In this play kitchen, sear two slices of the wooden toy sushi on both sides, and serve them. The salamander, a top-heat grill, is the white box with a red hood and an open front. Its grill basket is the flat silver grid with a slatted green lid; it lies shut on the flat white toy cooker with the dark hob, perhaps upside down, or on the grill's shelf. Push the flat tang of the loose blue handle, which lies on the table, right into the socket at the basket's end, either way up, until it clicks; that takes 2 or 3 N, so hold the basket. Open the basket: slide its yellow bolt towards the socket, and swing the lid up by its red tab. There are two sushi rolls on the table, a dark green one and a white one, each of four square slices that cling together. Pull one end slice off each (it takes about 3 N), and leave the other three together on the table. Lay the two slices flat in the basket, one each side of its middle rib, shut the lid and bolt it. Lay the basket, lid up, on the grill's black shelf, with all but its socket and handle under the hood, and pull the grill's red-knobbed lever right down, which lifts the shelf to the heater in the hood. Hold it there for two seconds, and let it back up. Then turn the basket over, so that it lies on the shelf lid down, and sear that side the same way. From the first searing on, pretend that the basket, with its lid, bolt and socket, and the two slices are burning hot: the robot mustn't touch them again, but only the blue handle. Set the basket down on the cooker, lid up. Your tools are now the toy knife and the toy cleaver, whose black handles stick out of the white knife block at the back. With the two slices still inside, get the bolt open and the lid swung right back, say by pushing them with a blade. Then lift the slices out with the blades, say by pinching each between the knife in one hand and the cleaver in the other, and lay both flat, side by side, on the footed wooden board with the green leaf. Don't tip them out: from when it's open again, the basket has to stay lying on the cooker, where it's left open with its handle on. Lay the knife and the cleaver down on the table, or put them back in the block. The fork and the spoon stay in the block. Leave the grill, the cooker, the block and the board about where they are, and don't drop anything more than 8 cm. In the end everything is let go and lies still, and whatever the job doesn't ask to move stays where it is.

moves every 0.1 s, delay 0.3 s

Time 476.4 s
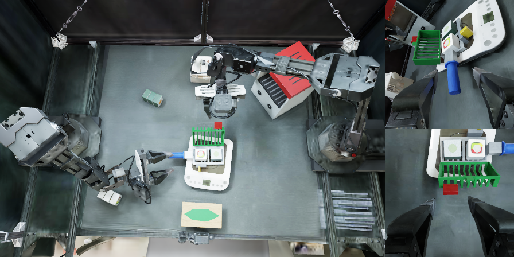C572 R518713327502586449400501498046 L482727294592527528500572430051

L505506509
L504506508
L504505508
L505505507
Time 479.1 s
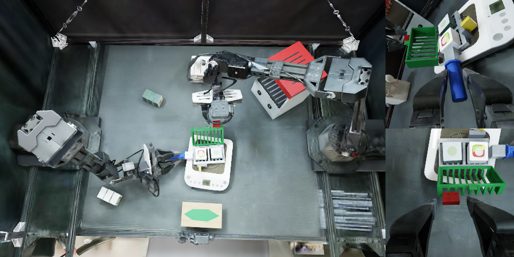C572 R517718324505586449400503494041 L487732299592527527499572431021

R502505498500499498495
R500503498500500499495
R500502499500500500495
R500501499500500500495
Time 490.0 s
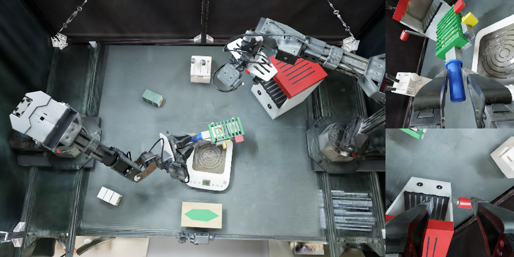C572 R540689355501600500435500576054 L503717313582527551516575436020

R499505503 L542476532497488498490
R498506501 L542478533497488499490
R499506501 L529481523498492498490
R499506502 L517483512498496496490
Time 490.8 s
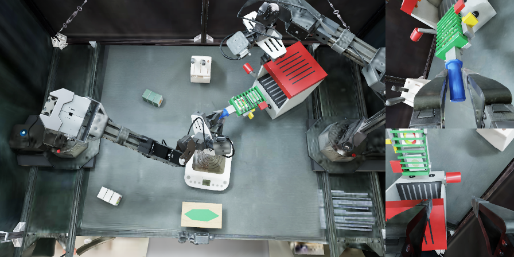C572 R546685367496600499450499587056 L523712330565533569528574438020

L505486501501500496490
L503490501
L501493502
L501495501
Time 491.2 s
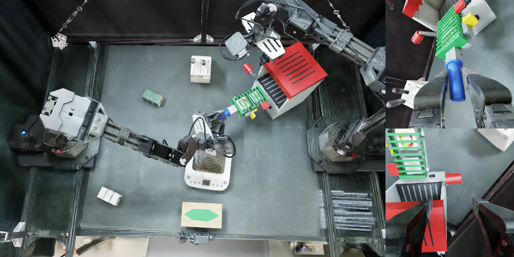C572 R546686367497600498450500587056 L524710330566531568529573438020

L500496501
L500496501
L500498501
L500498501
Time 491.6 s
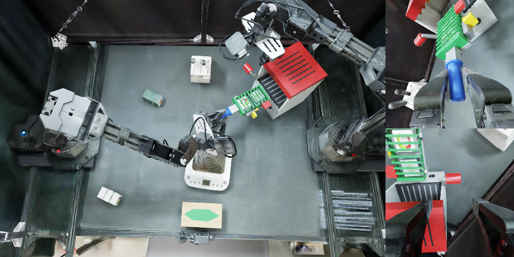C572 R546686367497600498450500587056 L525709330566530568530573439020

L500498501
hold
hold
hold
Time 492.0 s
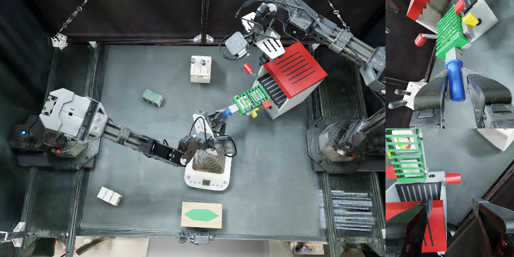C572 R546686367497600498450500587056 L525708330566530569530573439020

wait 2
L512502506501498499490
L525505513502496498490
L533508520502496499490
L535512523
L537510523
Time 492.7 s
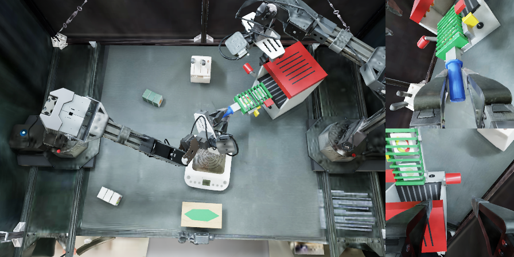C572 R546686367497600498450500587056 L527707331566528569533572439020

L537510522
L538509520
L538510521
L535510518
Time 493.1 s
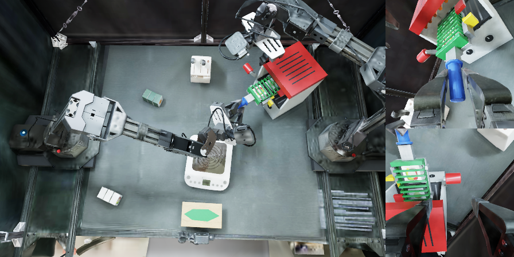C572 R546686367497600498450500587056 L539707339565526572536573441020

L531512516
L520516510
L511520503
L505517499
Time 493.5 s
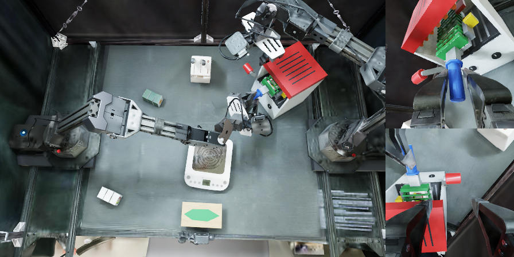C572 R546686367497600498450500587056 L552708346564526572536573442020

L503512497
L502507498499501501535
L502506498500501501535
L502507498499501501527
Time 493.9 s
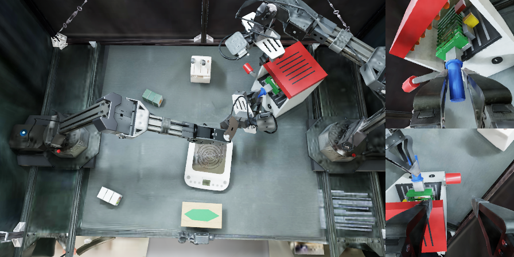C572 R546686367497600498450500587056 L555712349564527572536573442020

L502508497499501501508
L501508498
L500506499
L500505499
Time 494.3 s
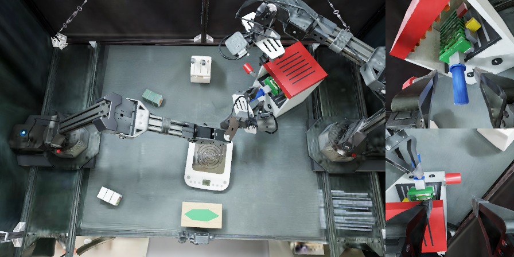C572 R546686367497600498450500587056 L555711348564526572536573441052

L500504498
L500502498
L500501498
hold
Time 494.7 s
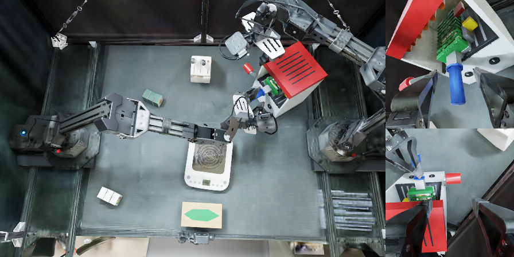C572 R546686367497600498450500587056 L556713348564527572535573441052

L491498490502500501500
L483494481503501501500
L481493481512505504500
L484487484520509506500
L486490491526512509500
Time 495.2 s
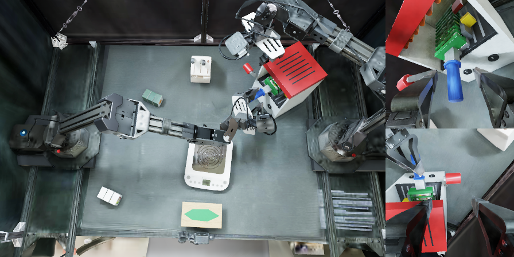C572 R546686367497600498450500587056 L554715348563528572534574442052

L486493496529514510500
L486494498530516510500
L486494499530516510500
L485494503529517509500
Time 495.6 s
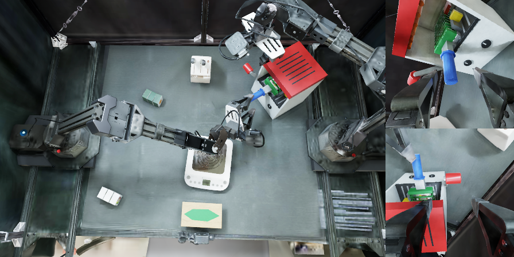C572 R546686367497600498450500587056 L549715342570518569520588458052

L485496503529518509500
L489495504518511505500
L493494504508504502500
L496493501
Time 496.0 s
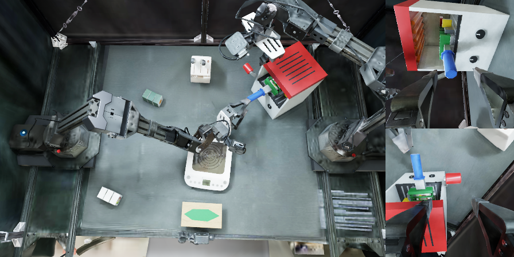C572 R546686367497600498450500587056 L545716340583505556501599490052

L497493501
L497493501
L497493501
L498495501
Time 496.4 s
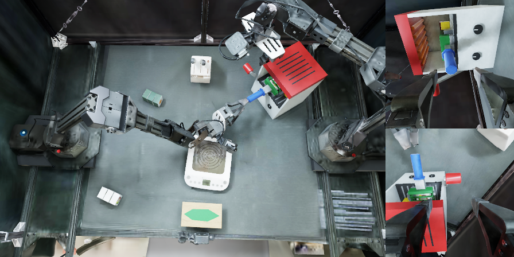C572 R546686367497600498450500587056 L543716341586503550497600500052

L499498500
hold
hold
hold
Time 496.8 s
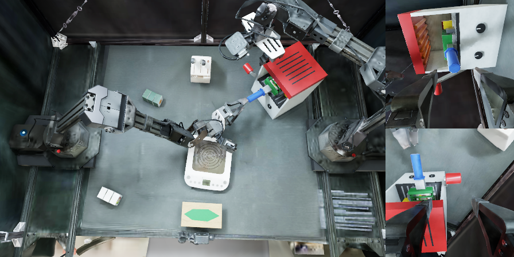C572 R546686367497600498450500587056 L542714341586502551497600501052

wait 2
R498515501500499500500
R495529501
R494540500500498500500
R495533498
R496531498
R496534497500497499500
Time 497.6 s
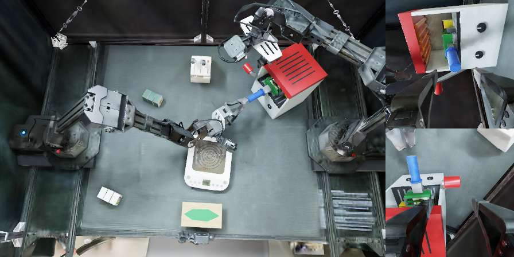C572 R545692368496600498451500587056 L542714341586502551497600501052

R497525497500497499468
R498513496500498499468
R499504497500499499481
R499502499501499500490
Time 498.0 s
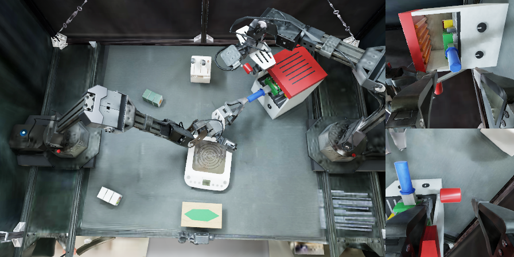C572 R544703368496600498450500586050 L542714341586502551497600501052

R499502499501499500490
R499502499500499500490
R492507495499499502490
R485513490497499504490
R479518486496499507490
R478521485495499507490
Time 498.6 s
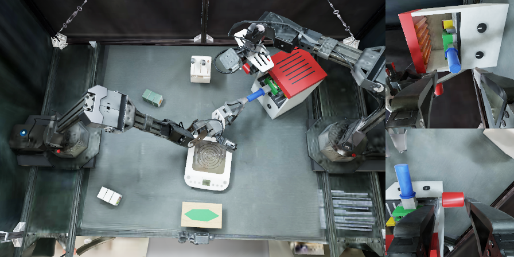C572 R543705367496600498449500586036 L542714341586502551497600501052

R479523486495499507490
R480523486496499506490
R487517491497500504490
R489516492497500504490
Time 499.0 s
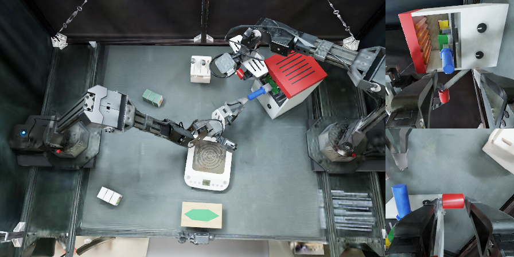C572 R537709364489599494448500586036 L542714341586502551497600501052

R491516492497499504490
R491515494498499504490
R493514495498500503490
R494512495498499502490
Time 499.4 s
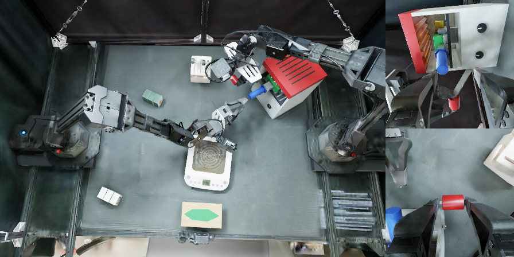C572 R533715361483598490449500586036 L542714341586502551497600501052

R495511496498499502490
R496509496
R496508496499499502490
R496509496499499502490
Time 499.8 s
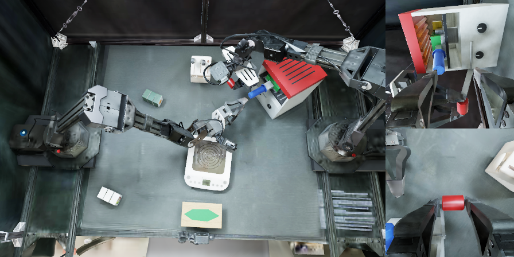C572 R530719360480597488449500586036 L542714341586502551497600501052

R496509496499499502490
R498507497
R498504498
R498504498
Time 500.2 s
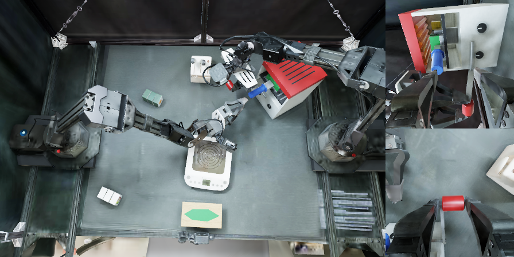C572 R529721359478597487449500586036 L542714341586502551497600501052

R499504498
R498504498
R498504498
R499505498
R498504497
R499504498
R499504498
R499505498
R499504498
R498504498
R498505497
R499504498
R498504497
R499505498
R499505498
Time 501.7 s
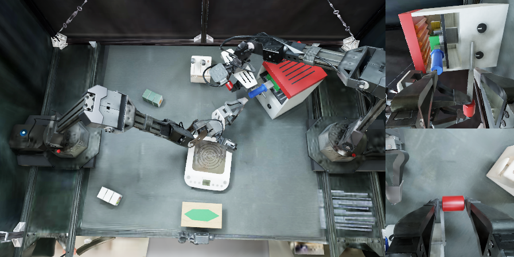C572 R529722359477597487449500586036 L542714341586502551497600501052

R498504498
R498504497
R498504497
R498505497
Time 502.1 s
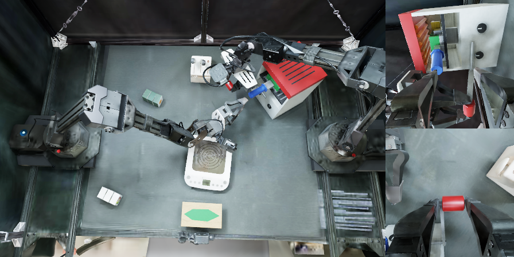C572 R529722359477597487449500586036 L542714341586502551497600501052

R498504497
R499504498
R499505497
R498504497
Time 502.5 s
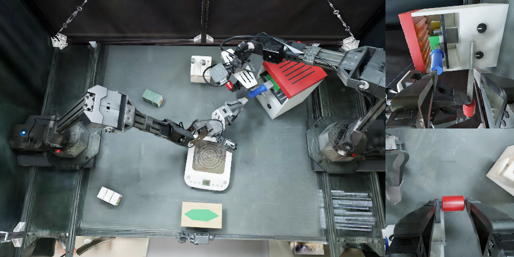C572 R529722359477597487449500586036 L542714341586502551497600501052

R498505497
R498504497
R498504497
R499504498
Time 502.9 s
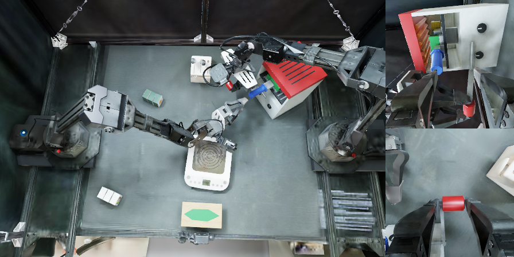C572 R529722359477597487449500586036 L542714341586502551497600501052

R498504497
R498504497
R499504498
R498504498
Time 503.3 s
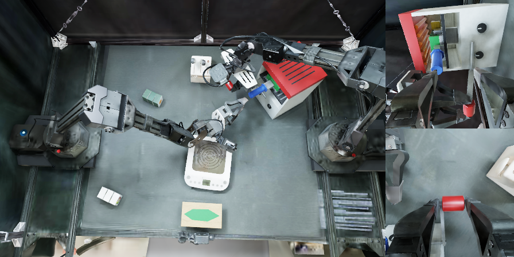C572 R529722359477597487449500586036 L542714341586502551497600501052

R498504497
R503494501501499498490
R508483504503499495490
R514474507505499493490
R519467511506499492490
R523467514506499491490
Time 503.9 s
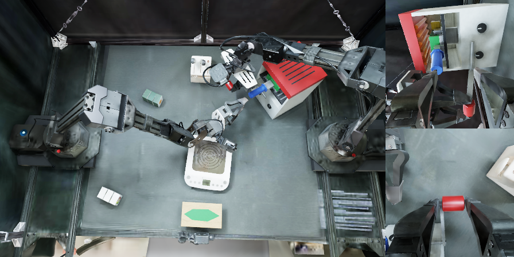C572 R529721359478597487449500586036 L542714341586502551497600501052

R525468515506499491490
R524474515505500492490
R524477515505500494490
R516484511503500496522
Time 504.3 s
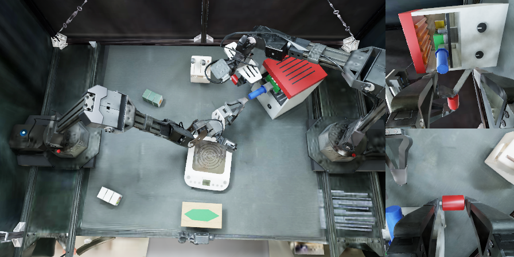C572 R534713362488599492448500585036 L542714341586502551497600501052

R510489507502501498522
R504492504501500500514
R500492502
R499492502
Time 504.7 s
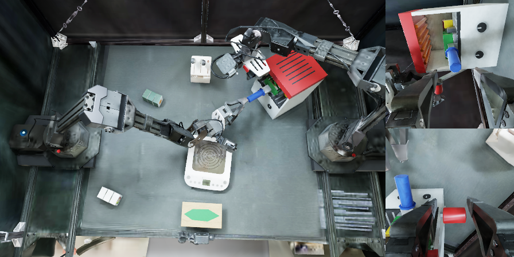C572 R541709365495600496448501585049 L542714341586502551497600501052

R499492502
R499493502
R499494502
R499496502
